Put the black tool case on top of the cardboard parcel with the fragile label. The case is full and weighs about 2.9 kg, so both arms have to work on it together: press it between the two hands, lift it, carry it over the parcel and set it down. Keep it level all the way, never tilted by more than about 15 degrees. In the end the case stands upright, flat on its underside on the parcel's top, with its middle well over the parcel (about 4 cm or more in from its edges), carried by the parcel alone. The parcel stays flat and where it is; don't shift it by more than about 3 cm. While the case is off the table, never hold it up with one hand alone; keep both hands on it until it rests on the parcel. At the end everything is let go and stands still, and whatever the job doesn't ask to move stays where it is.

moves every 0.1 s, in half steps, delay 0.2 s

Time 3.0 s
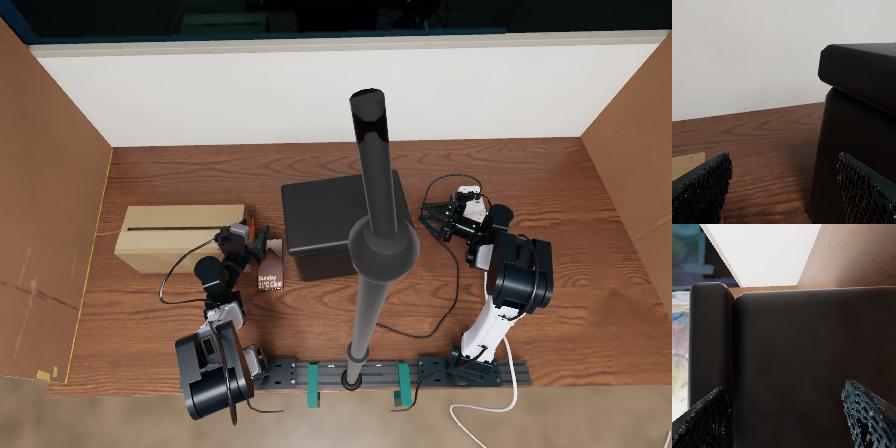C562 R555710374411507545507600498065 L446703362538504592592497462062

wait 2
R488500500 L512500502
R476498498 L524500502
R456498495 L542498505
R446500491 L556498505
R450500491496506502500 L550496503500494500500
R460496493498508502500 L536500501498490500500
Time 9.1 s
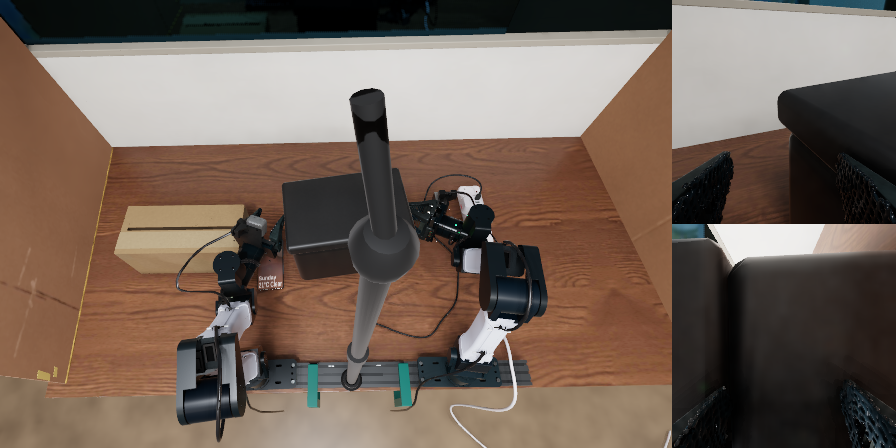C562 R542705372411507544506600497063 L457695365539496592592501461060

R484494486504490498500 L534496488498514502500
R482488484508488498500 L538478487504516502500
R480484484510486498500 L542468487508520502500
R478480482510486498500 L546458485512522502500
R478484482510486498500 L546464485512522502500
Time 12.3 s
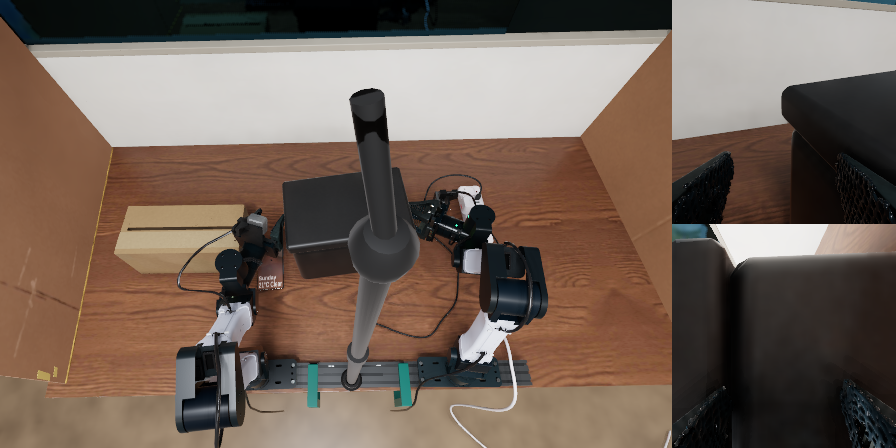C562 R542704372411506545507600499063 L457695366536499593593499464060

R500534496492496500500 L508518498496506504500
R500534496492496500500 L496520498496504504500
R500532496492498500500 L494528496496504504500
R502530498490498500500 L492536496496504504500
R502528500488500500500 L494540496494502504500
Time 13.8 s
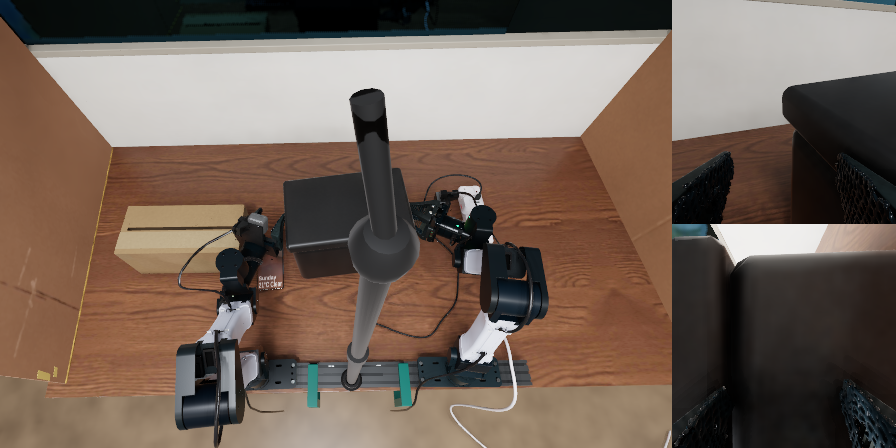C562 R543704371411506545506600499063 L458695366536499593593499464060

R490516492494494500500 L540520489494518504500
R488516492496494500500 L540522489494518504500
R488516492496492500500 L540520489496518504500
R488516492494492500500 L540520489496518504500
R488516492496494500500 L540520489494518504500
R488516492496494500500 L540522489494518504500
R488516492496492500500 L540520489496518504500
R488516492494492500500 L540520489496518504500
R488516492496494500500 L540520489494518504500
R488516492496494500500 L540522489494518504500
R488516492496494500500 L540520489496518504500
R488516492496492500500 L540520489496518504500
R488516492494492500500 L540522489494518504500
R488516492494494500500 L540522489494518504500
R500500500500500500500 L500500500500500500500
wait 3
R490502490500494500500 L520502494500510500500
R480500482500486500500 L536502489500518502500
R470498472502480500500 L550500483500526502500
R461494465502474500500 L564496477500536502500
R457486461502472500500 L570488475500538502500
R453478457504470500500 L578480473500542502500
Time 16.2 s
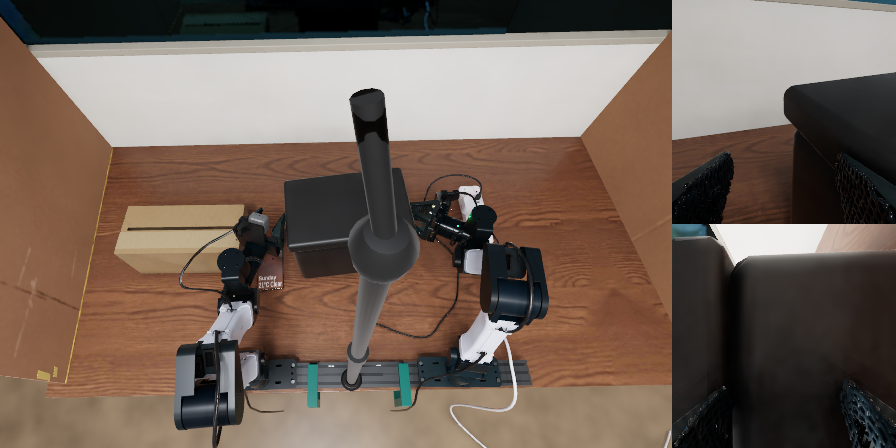C562 R543704371411506545506600498063 L458695366535499594594498465060

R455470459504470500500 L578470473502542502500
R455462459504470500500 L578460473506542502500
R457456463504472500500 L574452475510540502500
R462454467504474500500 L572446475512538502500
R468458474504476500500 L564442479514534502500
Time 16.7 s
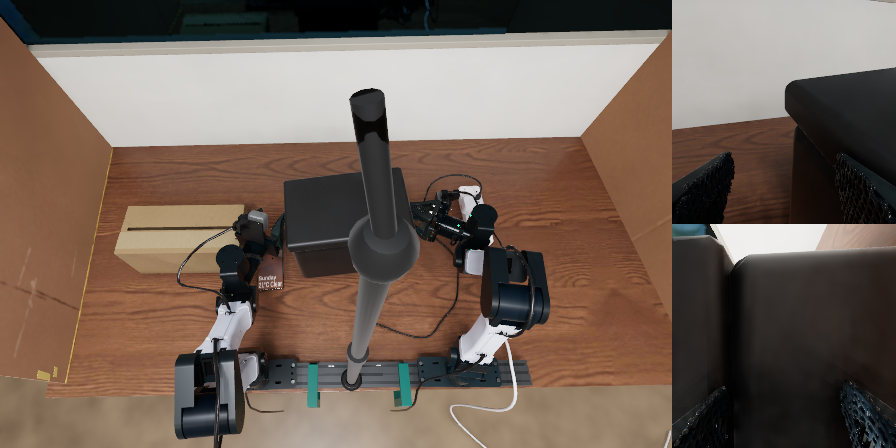C562 R543703371411507545507600498063 L457696366535504594594496466059

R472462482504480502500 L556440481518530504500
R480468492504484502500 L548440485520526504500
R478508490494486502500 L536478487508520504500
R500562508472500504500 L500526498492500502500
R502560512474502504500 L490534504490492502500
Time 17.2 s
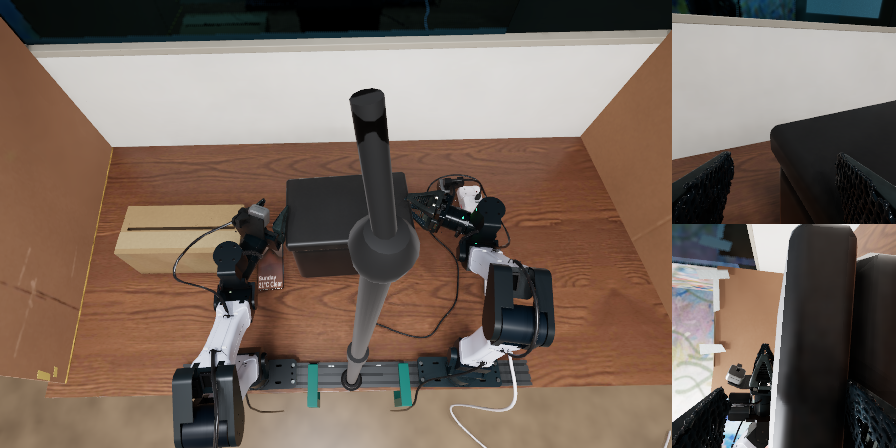C562 R541689369409503541508599512066 L462684365542495591591500458060

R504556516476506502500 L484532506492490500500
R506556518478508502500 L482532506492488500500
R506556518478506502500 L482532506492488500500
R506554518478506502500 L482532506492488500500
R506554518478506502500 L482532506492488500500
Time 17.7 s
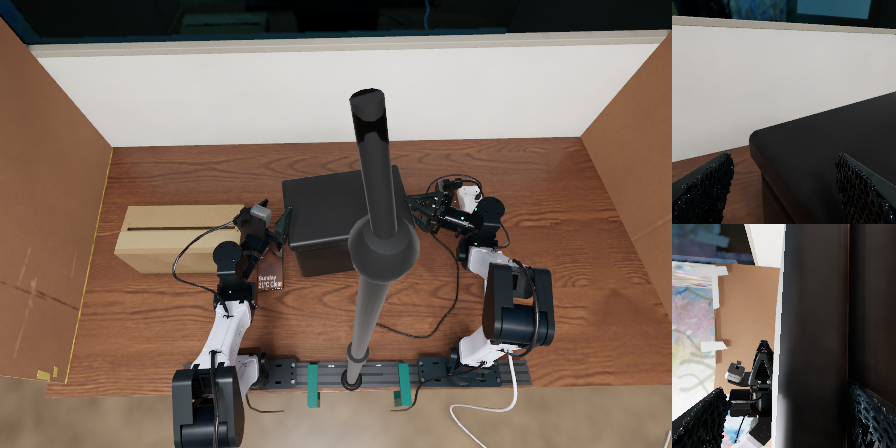C562 R541690368408503539507599509066 L463684365545496589589500455060

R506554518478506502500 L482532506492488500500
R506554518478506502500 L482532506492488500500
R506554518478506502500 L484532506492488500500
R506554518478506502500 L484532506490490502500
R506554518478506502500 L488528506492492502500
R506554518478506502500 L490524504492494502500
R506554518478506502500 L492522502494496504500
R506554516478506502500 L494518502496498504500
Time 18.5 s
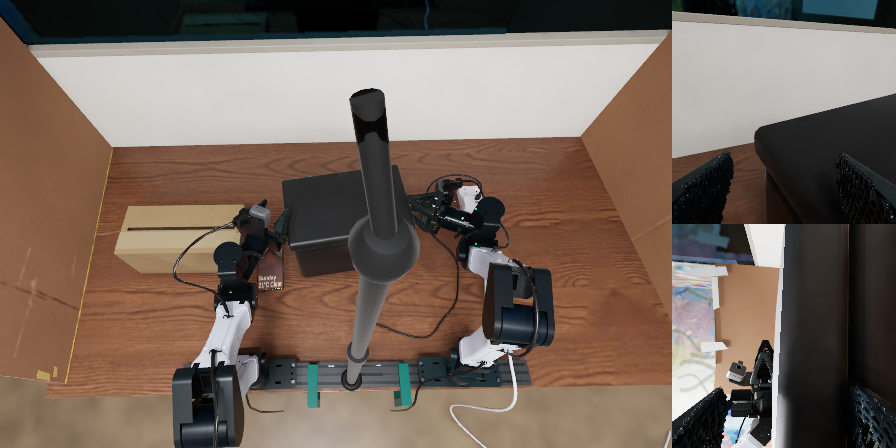C562 R541690368408503539507599509066 L462685365542496591591498458060

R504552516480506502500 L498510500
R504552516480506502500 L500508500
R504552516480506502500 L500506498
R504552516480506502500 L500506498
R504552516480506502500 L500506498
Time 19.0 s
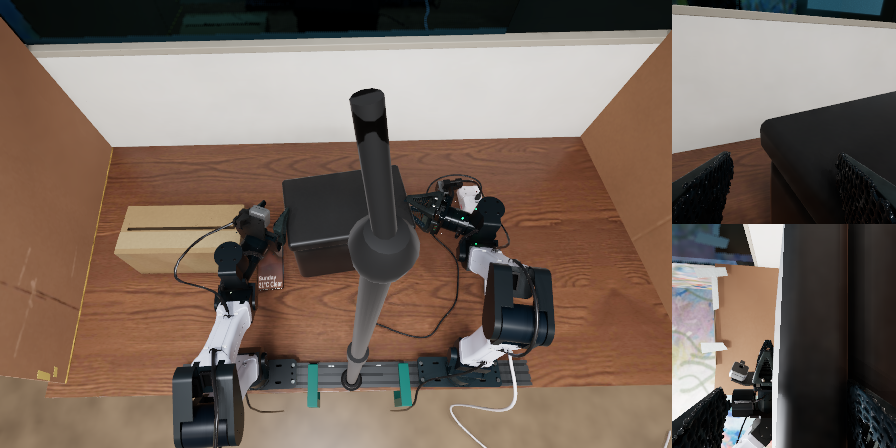C562 R541690368408503539507599509066 L461686366541498591591498459060

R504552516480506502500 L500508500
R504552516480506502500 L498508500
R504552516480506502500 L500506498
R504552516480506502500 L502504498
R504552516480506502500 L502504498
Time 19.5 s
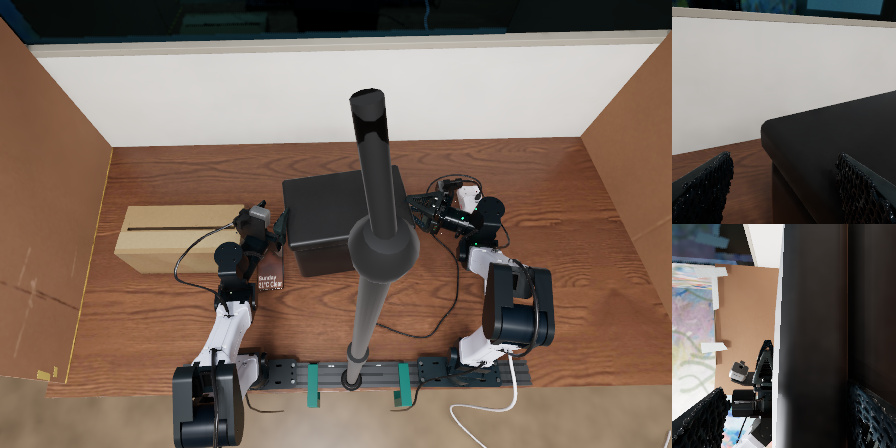C562 R541690368408503539507599509066 L461686365541497591591499459060

R504552516480506502500 L502506498
R504552516480506502500 L502506498
R500500500500500500500 L500500500500500500500
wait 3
R502504502 L494496500
R506504502 L488490498
R518504504 L480488496
R528504506 L474480494502502496500
R542504511 L478478494496506484500
R556504521496508502500 L484472494494508470500
R564508533494516504493 L494468494483510444496
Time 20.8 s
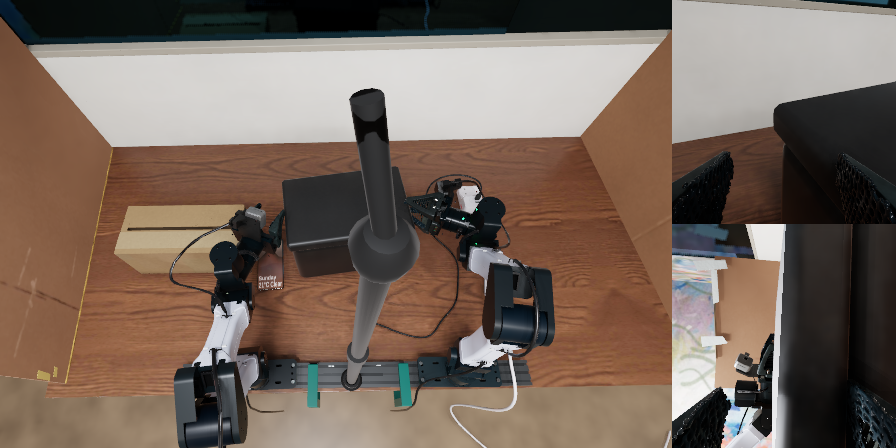C562 R540690366406503535507599509066 L457690365539503592592497461060

R573510549492524506493 L500466496471512422500
R569512563490536510491 L506468496461514403495
R567510573488544512493 L510464500454514391500
R561510581484550516491 L514460502450514383500
R559512585482556518493 L514456502446514379500
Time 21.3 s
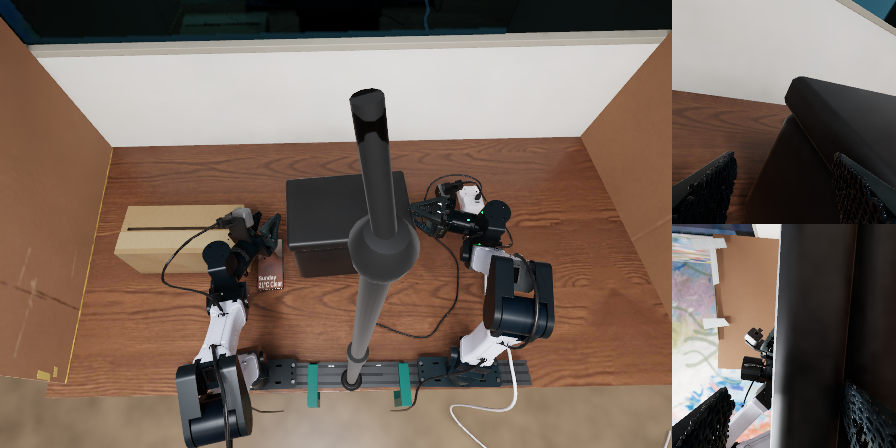C562 R543691363404503527506599509061 L456695364544508590585464462056

R557514589482560518495 L512452504448512383500
R555514591482562520500 L512448504450512387500
R555516585484558518500 L512448504461510403500
R553520579484554516500 L510452504467510416500
R553522571484548514500 L506454504477506440500
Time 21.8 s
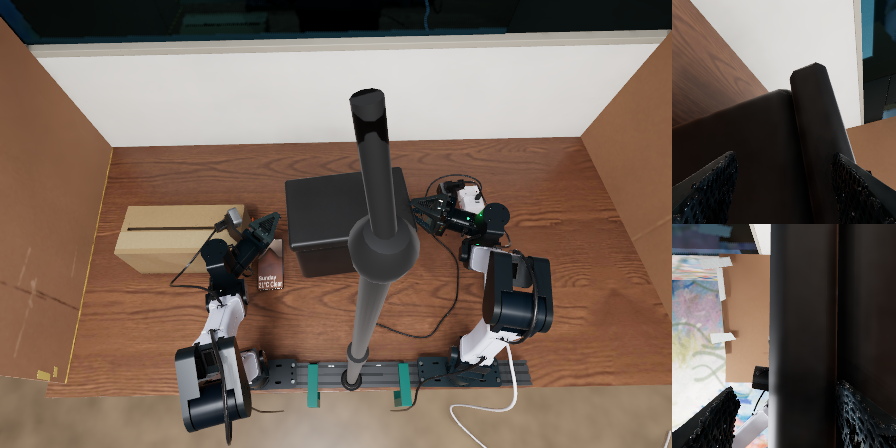C562 R543690367406500534502600505055 L458698364554508584531406488055

R551520567486546514500 L502462502485504458500
R551520563488544512500 L500458502496502476500
R551520561488542512500 L498458502502502484500
R551520559490542510500 L498458502506500490500
R551520559490540510500 L496458504508500492500
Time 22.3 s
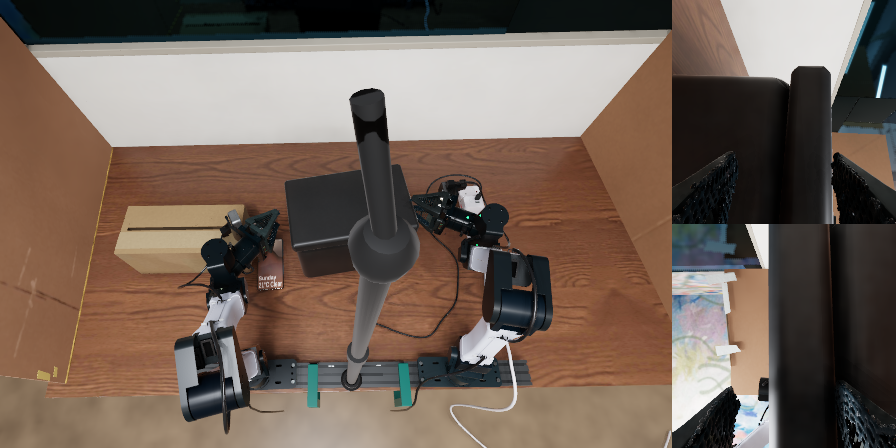C562 R544690369408499539500600502055 L460697364558504582503400503055

R545518553490538510500 L496458504510500494500
R537512545492532508500 L496462504508500496500
R535510539494530506500 L498468504506500498500
R533510536496526506500 L498470504508500500500
R518514522494516504500 L498474504508500502500
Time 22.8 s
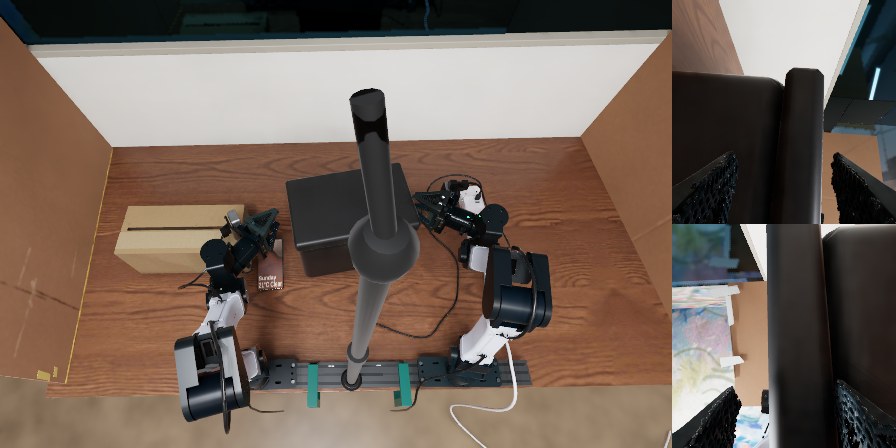C562 R546691372411498546498600500054 L459696364558502581498400504055

R498520506492502502500 L498482502506500502500
R492524498490496500500 L500488502
R490522494492492500500 L500494500
R488514490496492498500
R490510490498492498500
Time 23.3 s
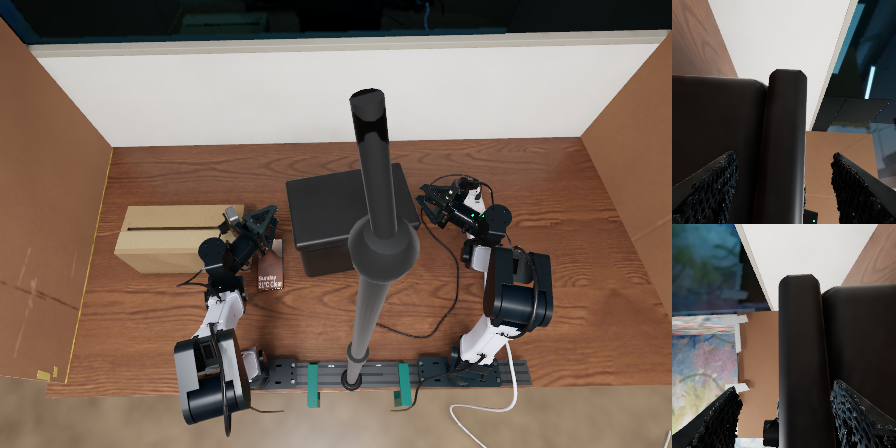C562 R551691377418496557495600500053 L459693364558500581498400501055

R492504490500494498500
R494504492
R496504494
R496502494
R498502496
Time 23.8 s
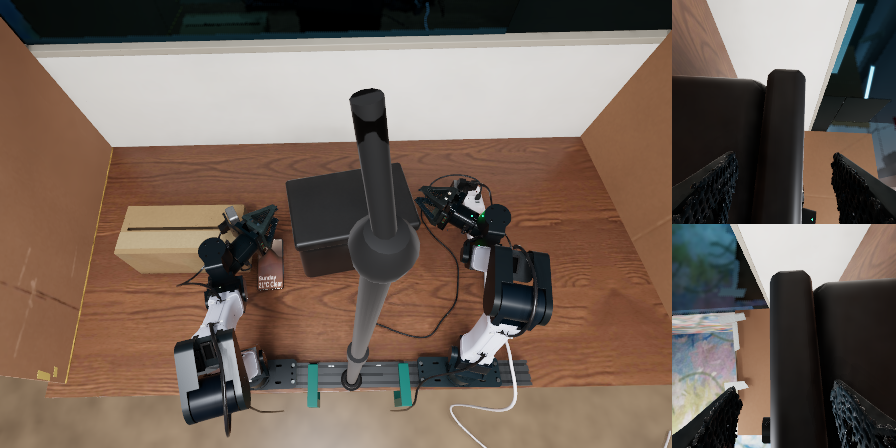C562 R551692377417497556496600499053 L459692364558500581498400501055

hold
hold
hold
hold
hold
hold
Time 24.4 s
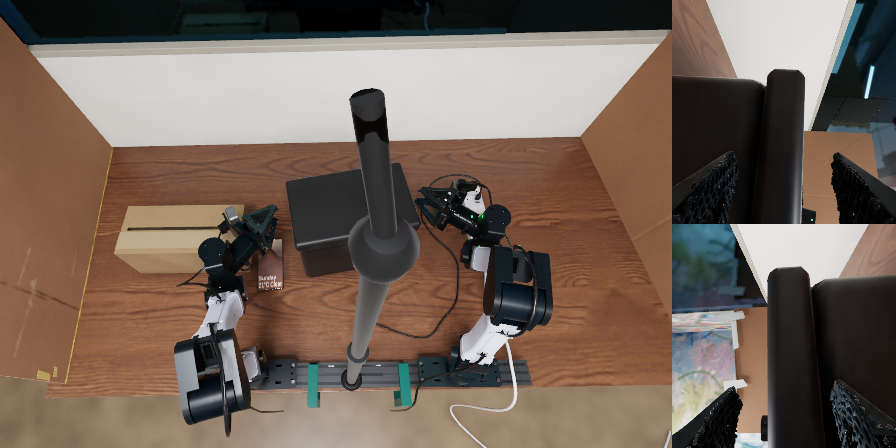C562 R550693376417497555496600499053 L459692364558500581498400501055

hold
R498498508500496500500 L516500502500498500500
R496496516500494500500 L532500504500494500500
R486496514 L538500507500494500500
R478494512 L532506510498492500500
R474494506 L524514510494492500500
R476492506504500500500 L522514508494494500500
R480490502504498500500 L522510502496500500500
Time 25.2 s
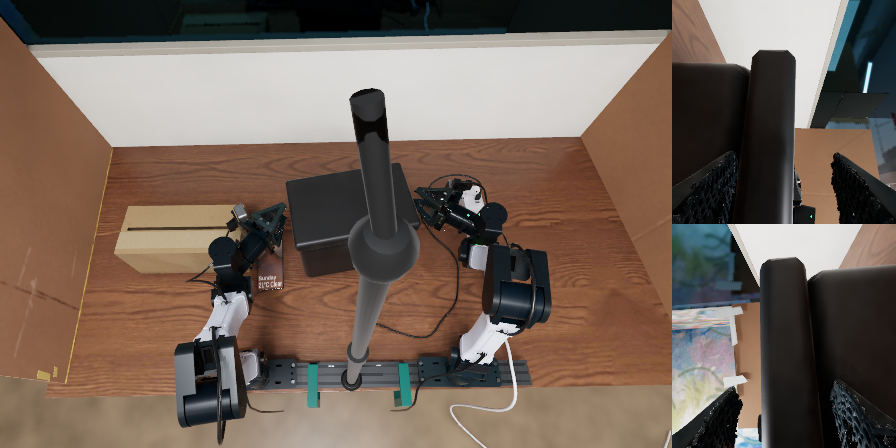C562 R548693376415498553496600497053 L465690365558498581499400498055

R480490498504496500500 L524508498496504500500
R478486494502494500500 L528504494496508500500
R472482490502490500500 L532498492496512498500
R468478486502488500500 L532488488498514498500
R464472483504484498500 L530480488500514498500
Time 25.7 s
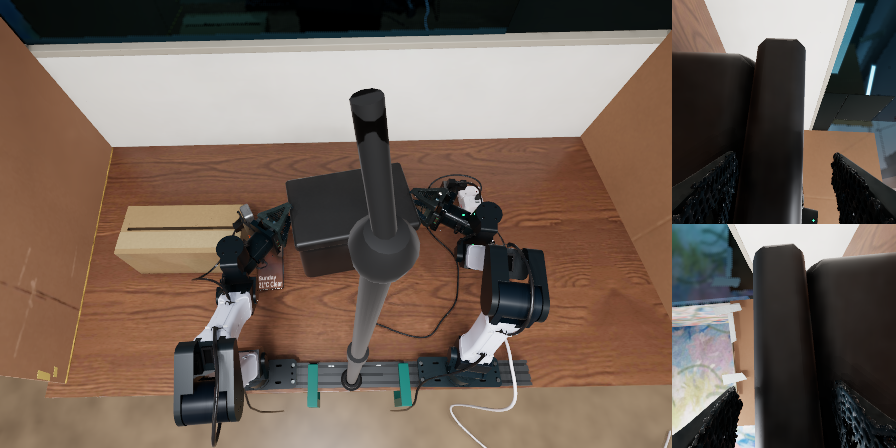C562 R545694376414499551496600496053 L469692365558500581499400501055

R462464481504482498500 L528474488500514498500
R460458477506480498500 L530466488502516498500
R460452477508480498500 L530460486504516498500
R460446477512478498500 L530454486506516498500
R462446479514480498500 L528454488510514498500
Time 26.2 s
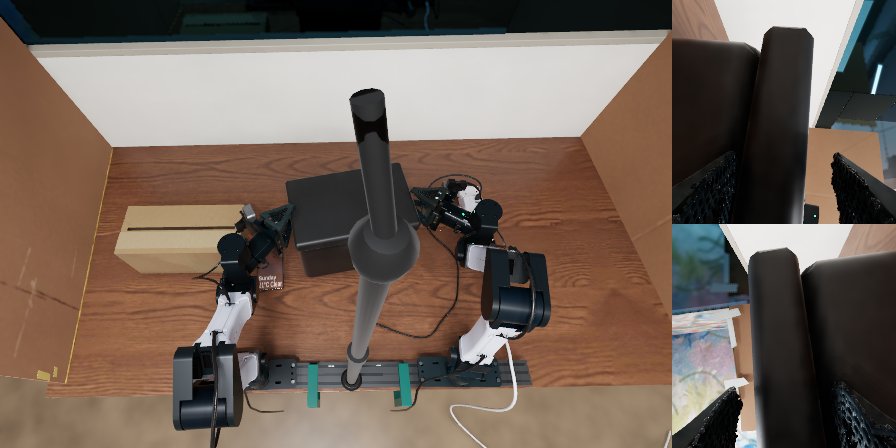C562 R545694377415501552496600491053 L470692365559503581499400505055

R466446481516482500500 L524454490512512498500
R482462490512490500500 L518458494512508498500
R486466494512492500500 L512462498512506500500
R490470498512494500500 L508468500512504500500
R494474500512496500500 L504472502512500500500
R492474500512496500500 L506472502512502500500
R492474500512496500500 L506472500512502500500
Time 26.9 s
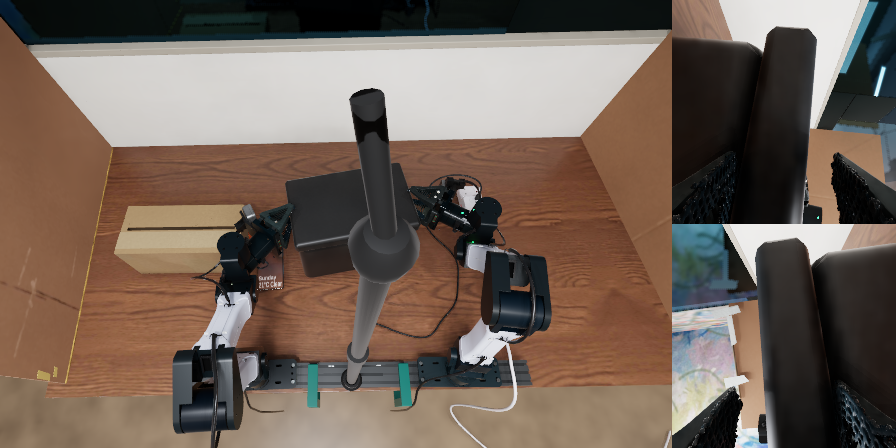C562 R543692376414501551496600492053 L470692365559505581499400507055

R492474500512496500500 L506472500512502500500
R492474500510496500500 L506472500512502500500
R492474500510496500500 L506472500512502500500
R492474500510496500500 L506472500512502500500
R494474500510496500500 L506474500510502500500
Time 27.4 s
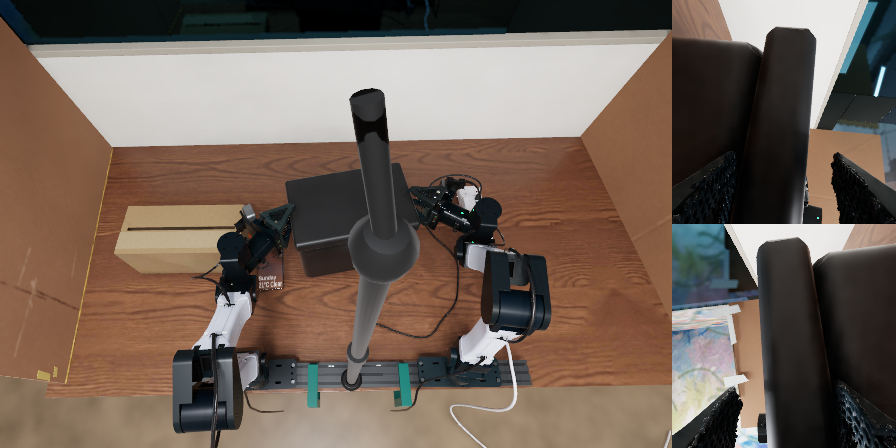C562 R543692376414500551496600493053 L470692365559505581499400507055

R494476500508498500500 L506474500510502500500
R494476500508498500500 L506476500508502500500
R494476500508498500500 L506476498508502500500
R496478502508498500500 L506476498508502500500
R496478502506498500500 L508478498508504500500
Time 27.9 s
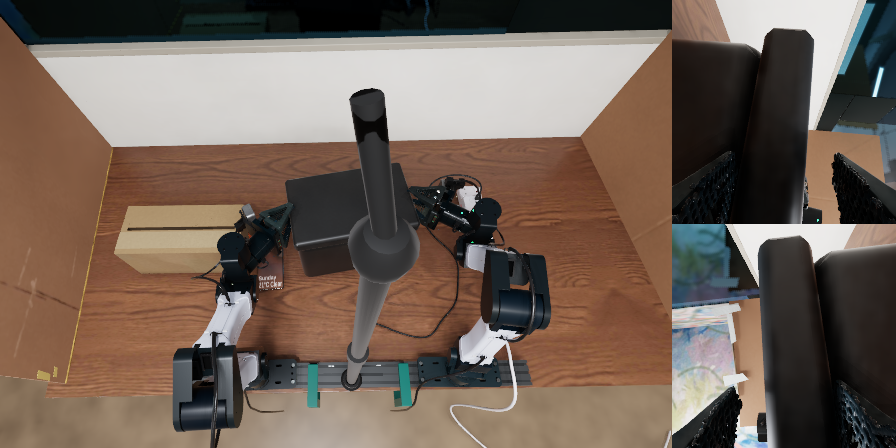C562 R543692376414500551496600494053 L469692365558504581499400506056

R496478502506498500500 L508478496506504498500
R496480502506498500500 L508480496506504498500
R498480502508498500500 L508482496504506500500
R498482500506498500500 L508484496504506500500
R498484500 L508484496504506500500
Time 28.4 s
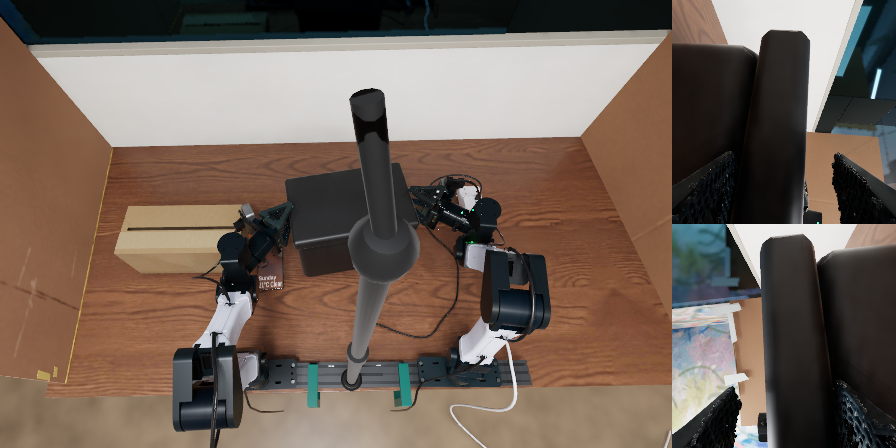C562 R543691376414500550496600494054 L469691366557503582499400504056

R498490500 L508486496504506500500
R498492498 L508486496504506500500
R498494498 L508486496504504500500
R498494498 L508486496
R498496498 L506486496
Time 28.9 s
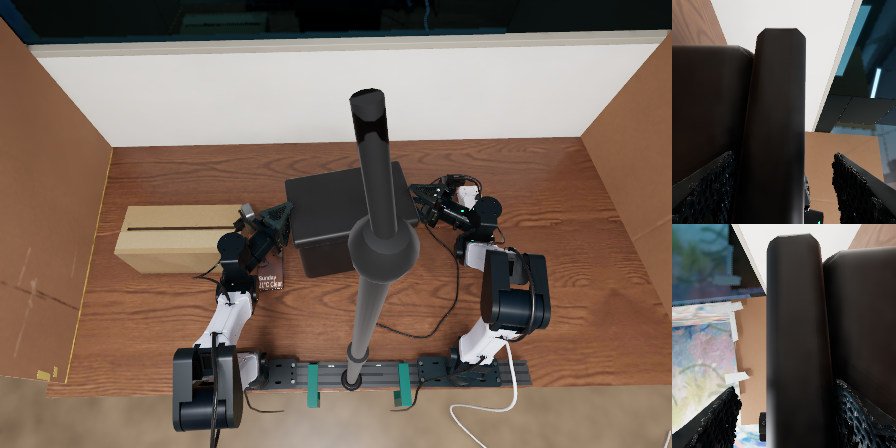C562 R543690377413499550496600496054 L469691366557503582499400504056

R500496498 L506486496
R498498498 L506488496
L506488498
L506490498
L506490498
L506490498
L506490498
L506490498
L506490498
L506490498
L506490498
R484494486504496498500 L520482492506508498500
R470490476506492498500 L532474484508512498500
R464474469508486498500 L540458477510518498500
R455460461508480498500 L548444471510524498500
R455430457508480498500 L548418473508524498500
R457404457508480496500 L546396475510524498500
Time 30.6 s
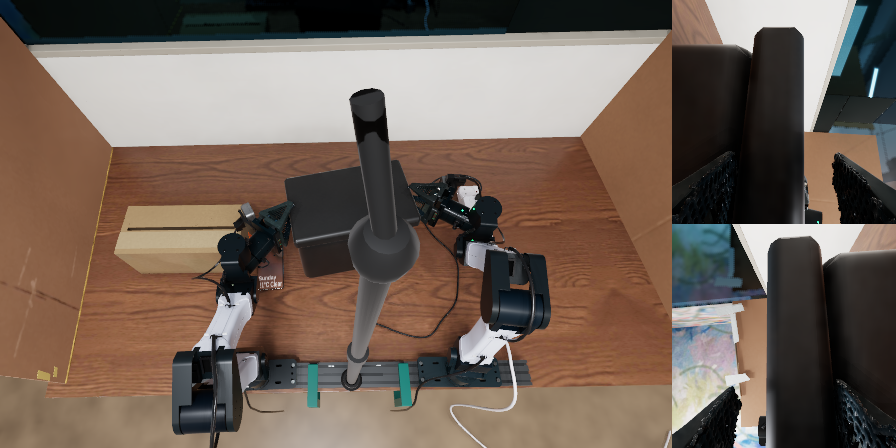C562 R543689377414498551496600496054 L469689365557502582499400502056

R457374457512478496500 L546370475512524498500
R457356455516478496500 L546356475512524498500
R457352451516476498500 L544354477510526498500
R455352449514476498500 L544362479508526498500
R447358449510476498500 L540374481504526496500
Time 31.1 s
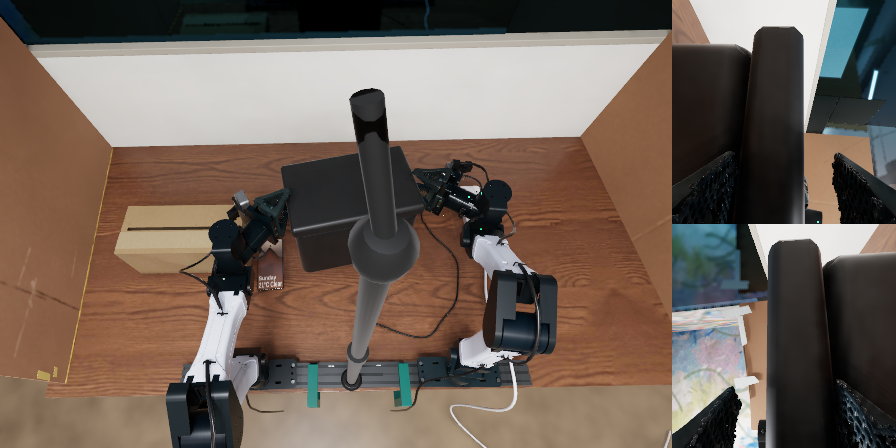C562 R543673378415499552496600495054 L469673365556503583500400504056

R441362447508476498500 L534386482500526496500
R427382453508476498500 L522400480500526496500
R415398459508476498500 L512414480498526496500
R395426466508478500500 L494440476498526496500
R380446468508478500500 L480460472498526496500
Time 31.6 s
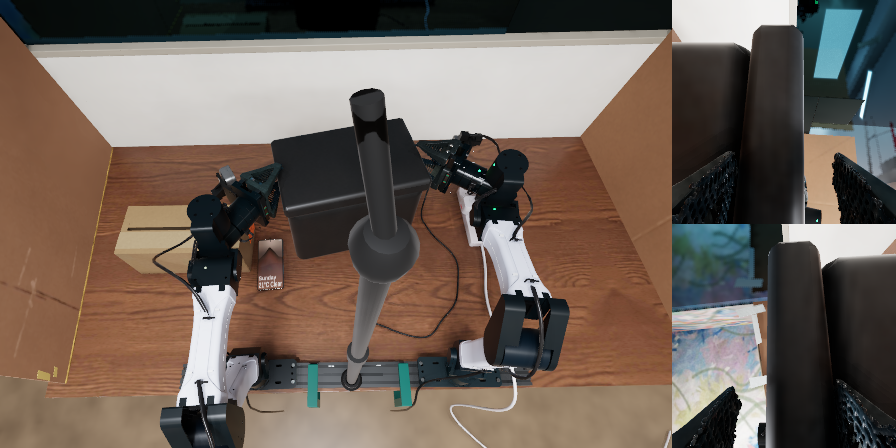C562 R540652379414499552495600494054 L467650364555502584500400503056

R358464470508476502500 L462478469498526496500
R342476472506474502500 L450490467498524496500
R326484473506470502500 L438496467496522496500
R318488473504470502500 L430498469496522496500
R311488467504468502500 L426498471496520496500
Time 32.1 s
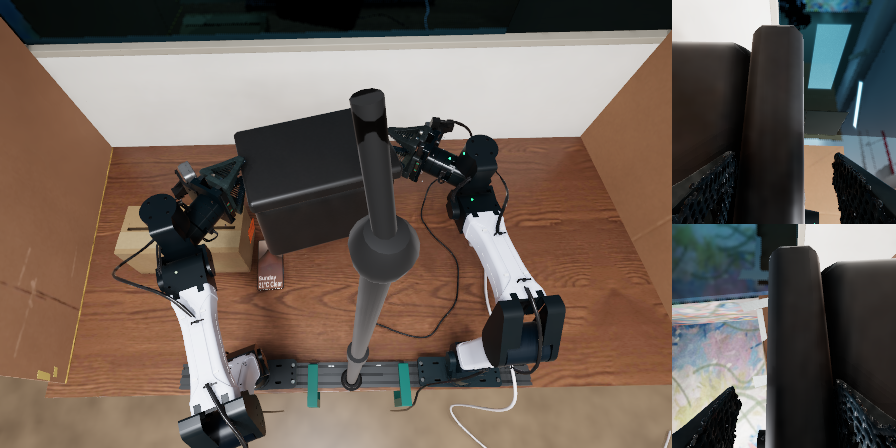C562 R521644381413497550494600497054 L449642361549499587499400500056

R309486461506466502500 L426498473494520496500
R307484455506466502500 L424500475494518494500
R305480447508464504500 L424500477496518494500
R305478441510462504500 L422504479494516492500
R305474433510462506500 L420508481492514490500
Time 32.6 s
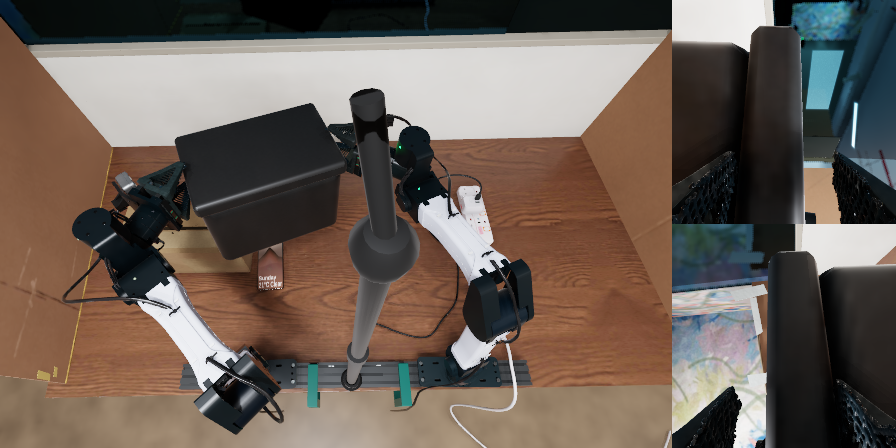C562 R494646384411497544494600495054 L424641357540498592501400498056

R311470427510460506500 L426508485492514490500
R315466421512460506500 L428510487492514490500
R331460412514460508500 L442510491492516488500
R345454404514460508500 L452510495494516490500
R368452398514460508500 L472512496494518488500
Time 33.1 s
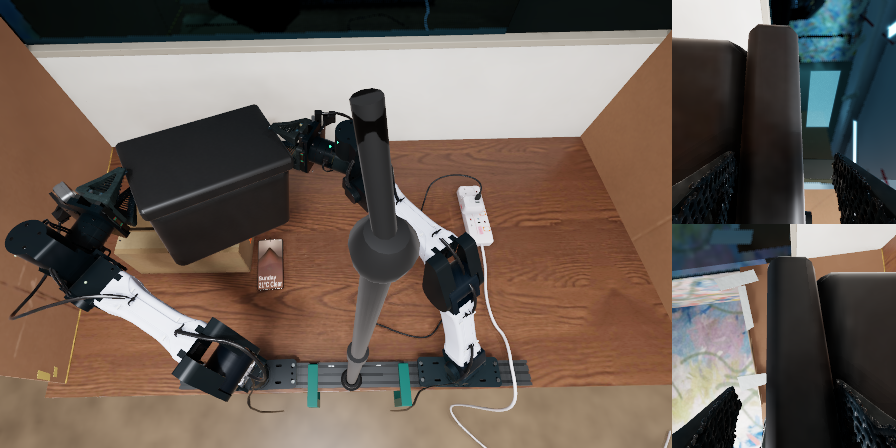C562 R460650389408497538494600493054 L395639353529498596503400497056

R386448394514460508500 L484514500494518486500
R406462391514462508500 L502528502494520484500
R420476389512462506500 L512540506492522480500
R438474383512462506500 L524550506490522478500
R446468379514462508500 L528558504490520478500
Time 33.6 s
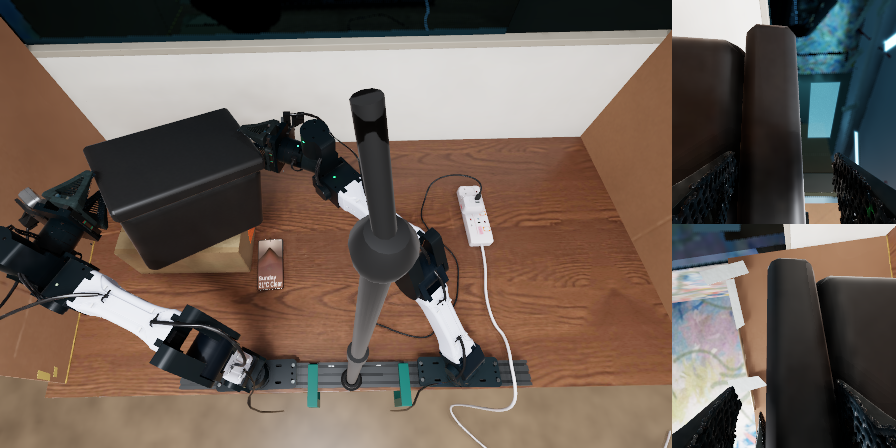C562 R445653390406498535495600492054 L383639351524498597505400496056

R450480377514462510500 L532568506492520480500
R452492375514462508500 L532580504490520480500
R454500375510462504500 L532588504488520474500
R454516375506462498500 L534594505488520474500
R458528387504466496500 L534604511488520474500
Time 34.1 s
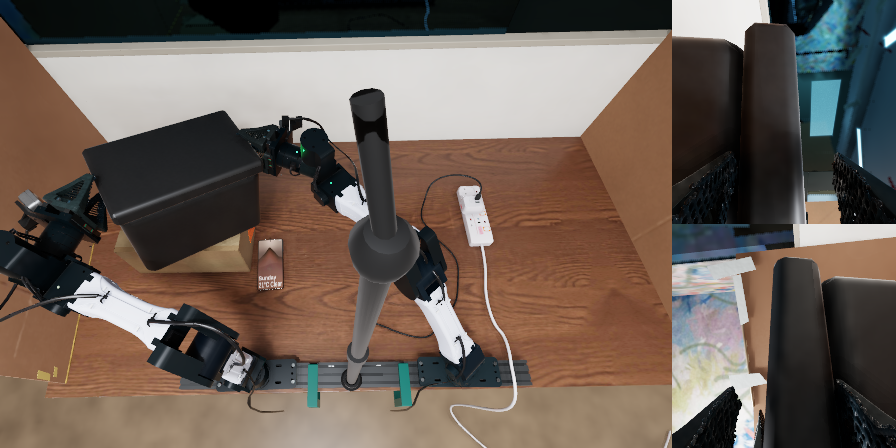C562 R444655390407491534490599498054 L382641351524497597508400495056

R463542401502470494500 L532610514488518472500
R463548411500472492500 L530606516488518472500
R463552421496474490500 L528596514488516470500
R469548442494480488500 L518576516488510468500
R479540462492486488500 L508566516486506466500
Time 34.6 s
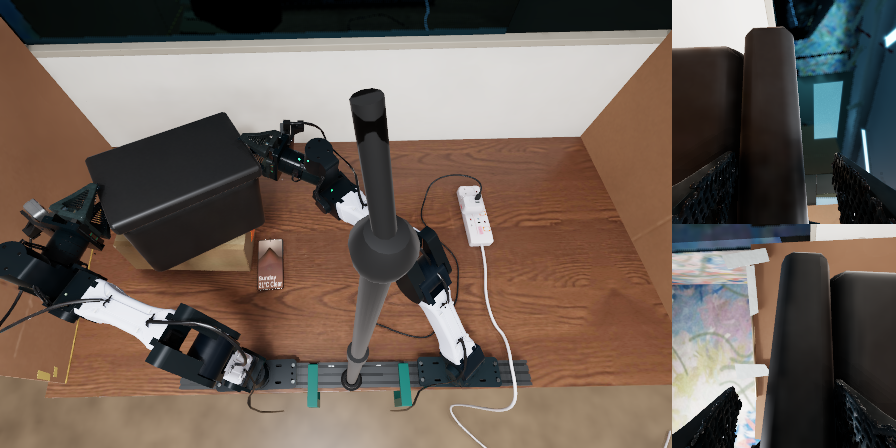C562 R445654386407484533485599506053 L381647350523496597512401493055

R488538476490490488500 L502564518485502464500
R494538490488494488500 L494560518486498466500
R494538488488494488500 L496556518488500468500
R494536488490494488500 L498556518488500470500
R494536488490494488500 L498556518488500472500
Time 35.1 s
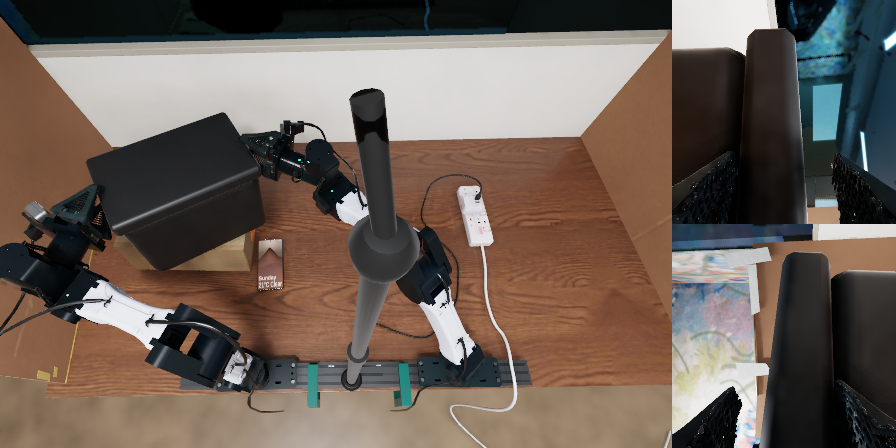C562 R445654386407483533484599506053 L380648350522496598510401494055

R494536488490494488500 L498556516488500472500
R494536488490494488500 L500554516490502474500
R494536488490494488500 L500554516490502474500
R494536488492494490500 L500556516490502474500
R492536490494494492500 L500556516490502474500
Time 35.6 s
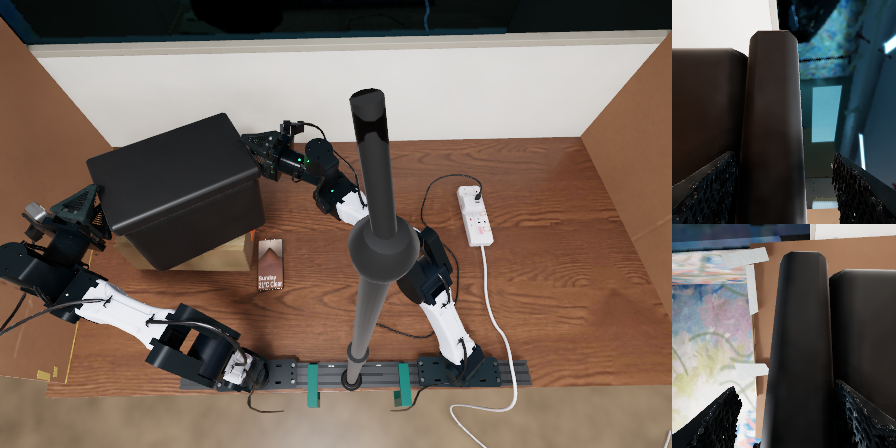C562 R445654386407485533485599504053 L380648350521497598509401495055

R492536492494494492500 L500558516490502474500
R492534494496494494500 L500558516490502474500
R492532494496496494500 L500558516490502472500
R492532496496496494500 L500558516488502472500
R490530498496496496500 L498560516488502470500
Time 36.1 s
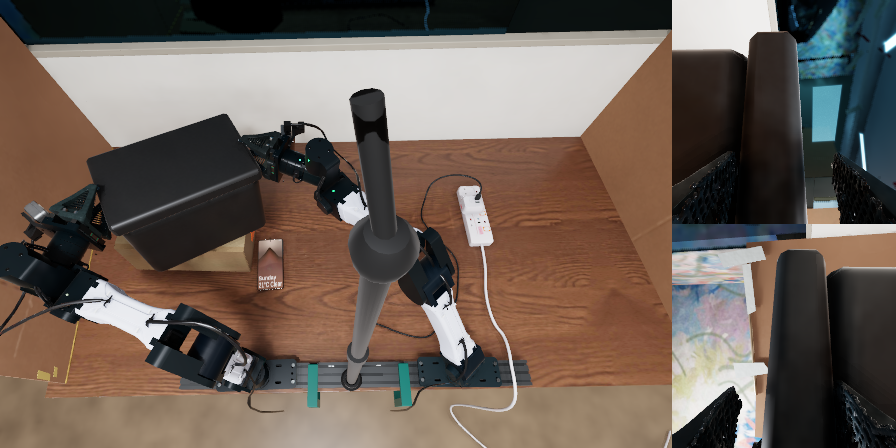C562 R446654385406486532487599503053 L380648350522496598510401494055

R490530500496496496500 L498560516488502472500
R490530500496498496500 L500556516490502474500
R490530500496498496500 L500556516490502474500
R490528502496498496500 L502556516490502474500
R490528502496498496500 L502558516490502474500
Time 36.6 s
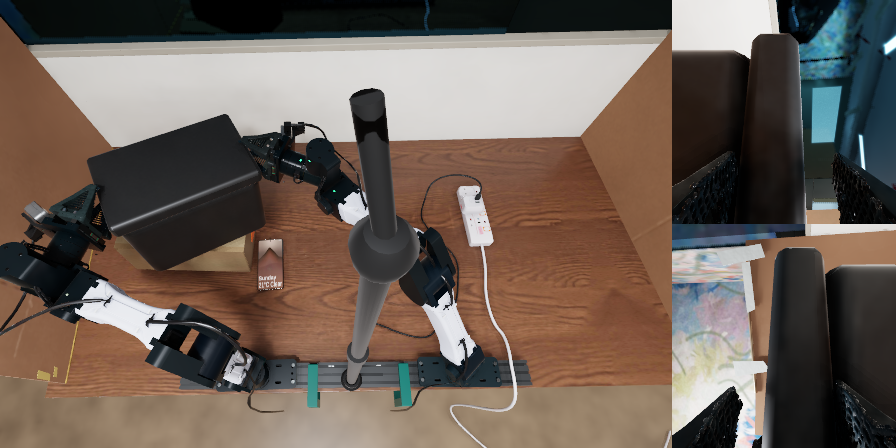C562 R446655384406486532487599503053 L380648350521497598509401495055

R490528502496498496500 L502558516490502474500
R492528502 L502558516490502474500
R492528502 L502558516488502472500
R492528502 L502560516488502472500
R490528502 L502558516490504474500
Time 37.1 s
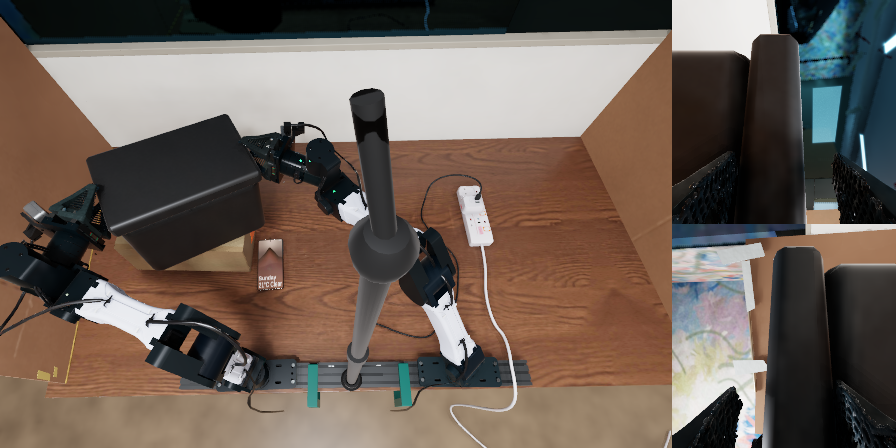C562 R446655384406486531487599503053 L380648350521496598510401494055

R492528504496500496500 L504556516490504476500
R492526504 L504556516490504474500
R492526506 L504558516490504472500
R492526506 L504558516490504472500
R492524506 L504560516488504472500
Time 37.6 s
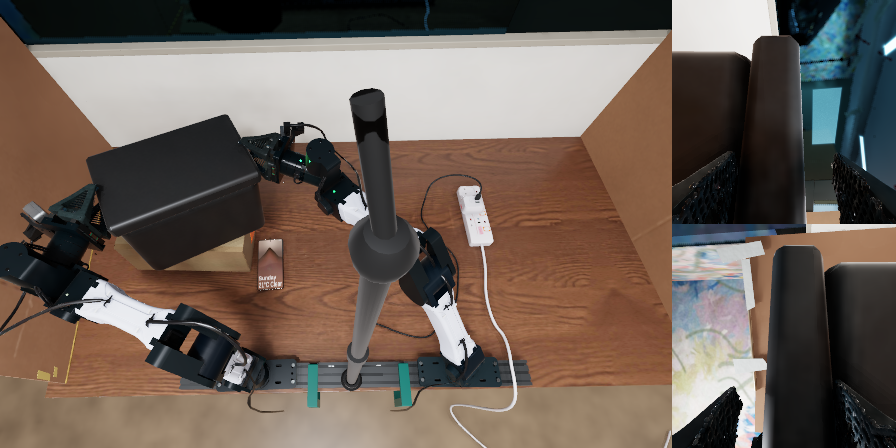C562 R446655384406486531487599503052 L379648350520496598509401494055

R492524506 L504564516488504470500
R494524506 L504562516488504472500
R494522506 L506558516490506474500
R494524506 L506558516490506474500
R494522506 L504560516488506474500
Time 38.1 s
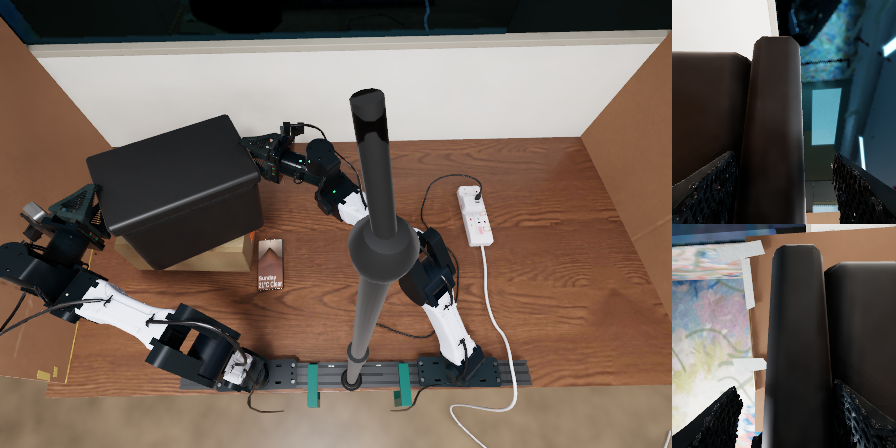C562 R446655384406486530487599503052 L379648350520496598509401495055

R494522506 L504562516488506472500
R494522506 L506558514490506474500
R494522506 L506556514490506476500
R494522506 L506558514490506474500
R494520506 L506560516488506472500
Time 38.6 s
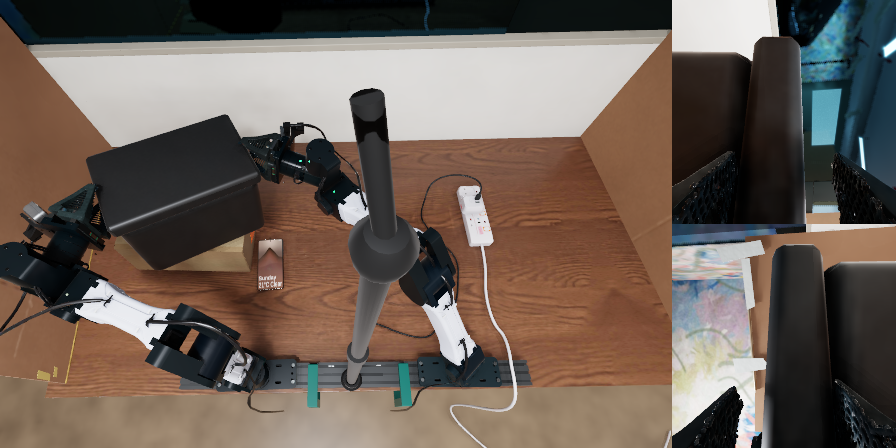C562 R446655384406486530487599503052 L379648350520496598509401495055

R494520506 L506560514488506472500
R494520506 L506560514488506474500
R500500500500500500500 L500500500500500500500
hold
L500504502
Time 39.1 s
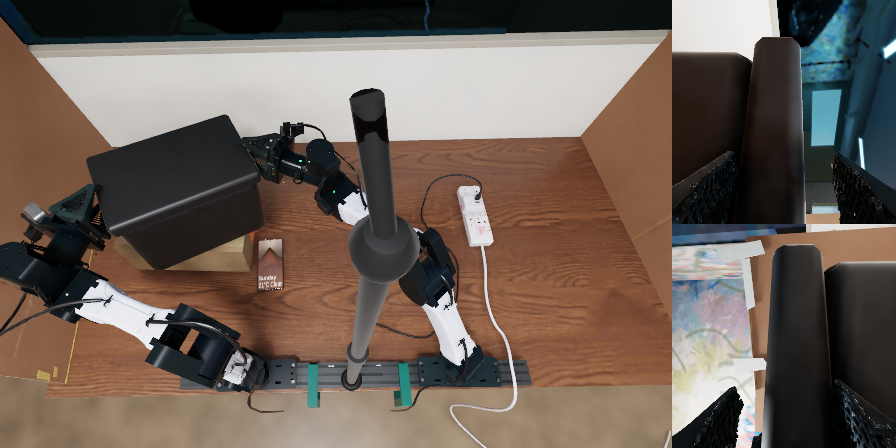C562 R445655384406486530487599503052 L379648350519497598508400495055

L496518502496498488500
L494526504494498484500
L494526504494498484500
R488500480500492500500 L506526504494504484500
R475504464500486498500 L516528506492510484500
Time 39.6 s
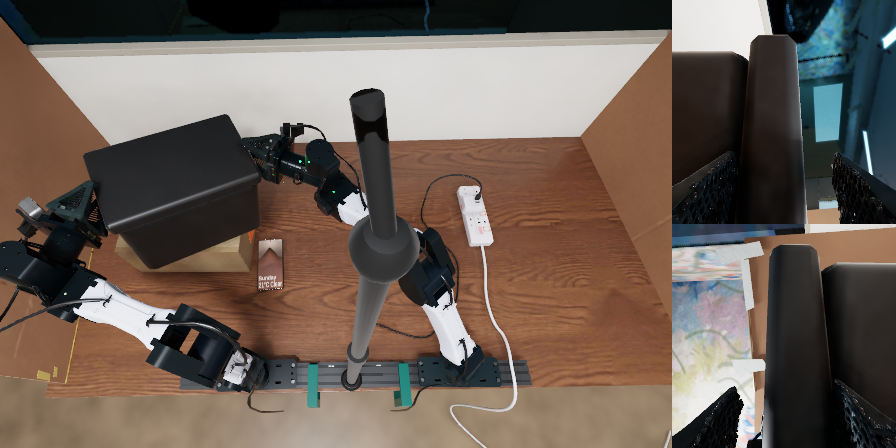C562 R445655384406487531487599503052 L380645350521496598514401492055

R465506453500482498500 L520534506492514480500
R455508441500478498500 L522538506490516478500
R447508441500480498500 L512550506488516472500
R441510441500480498500 L498562508486512466500
R433514441500482496500 L490574508483512462500
R429518437500482496500 L482586510483512460500
R429524437500482496500 L480592512483512458500
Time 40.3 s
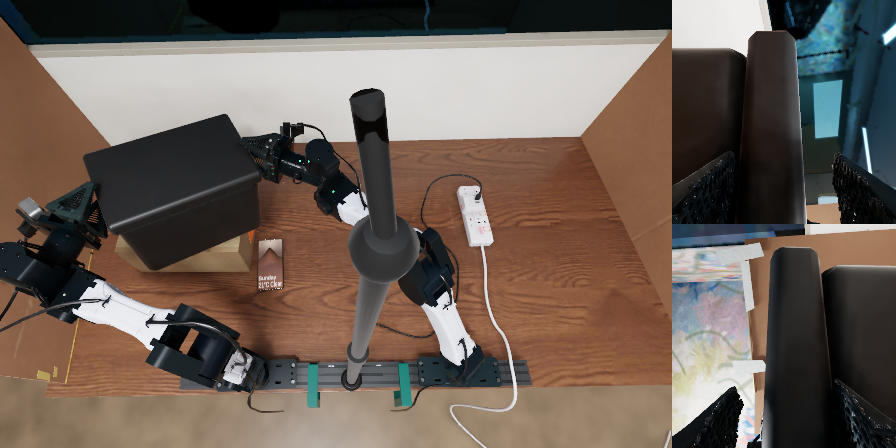C562 R445655384406487531487599503052 L380645349523496597513401493056

R431532439498482496500 L484596514483512458500
R435538441498480494500 L492594514483514460500
R439546441498478494500 L498594514485514462500
R449548451498478492500 L500594514485512464500
R457552459496480492500 L500592512486510466500
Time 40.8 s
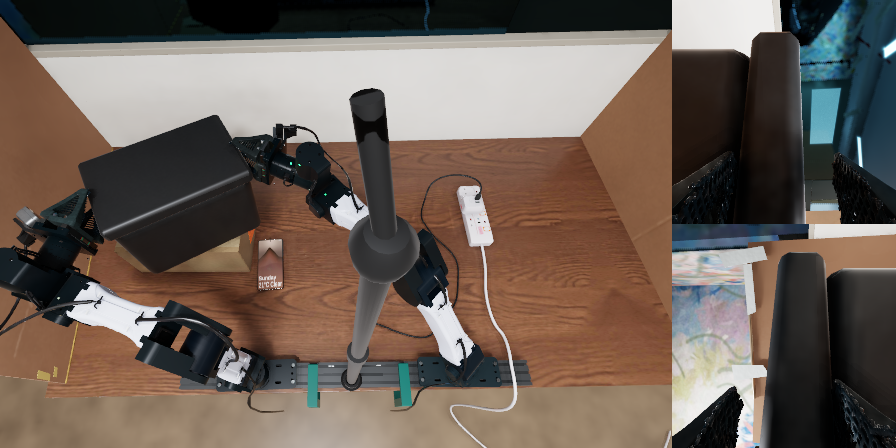C562 R441654383407485534486599505052 L375650348520497598506400495056

R464548467496482492500 L496588512486508466500
R470544474494486492500 L494578512488506468500
R474536484494490492500 L490568512490504470500
R480528492494492492500 L484562510490502468500
R480526492496492492500 L484564512490502468500
